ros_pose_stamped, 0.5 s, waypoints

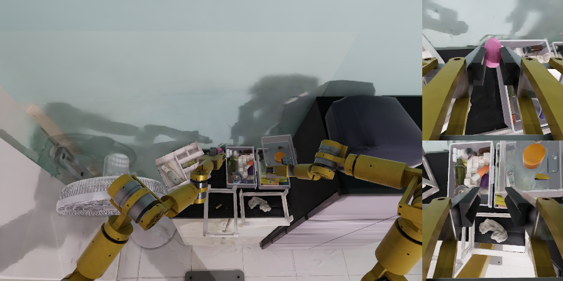R 502 -229 233, 41 15 -90, 4 -99 -15, 34. L 631 -5 146, 62 -24 -75, -14 -97 19, 17. Camera 57 56 1273, 50 -2 -87, -1 -100 1
right_pose: {position: {x: 0.5019, y: -0.2288, z: 0.2328}, orientation: {x: -0.975, y: -0.002, z: -0.210, w: 0.077}}
right_gripper: {position: 0.0339}
left_pose: {position: {x: 0.6309, y: -0.0047, z: 0.1461}, orientation: {x: 0.935, y: -0.036, z: 0.334, w: 0.113}}
left_gripper: {position: 0.0174}

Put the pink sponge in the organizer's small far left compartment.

right_pose: {position: {x: 0.5019, y: -0.2288, z: 0.2326}, orientation: {x: -0.975, y: -0.002, z: -0.210, w: 0.077}}
right_gripper: {position: 0.0343}
left_pose: {position: {x: 0.6816, y: 0.0674, z: 0.1809}, orientation: {x: 0.941, y: 0.092, z: 0.320, w: 0.062}}
left_gripper: {position: 0.0152}
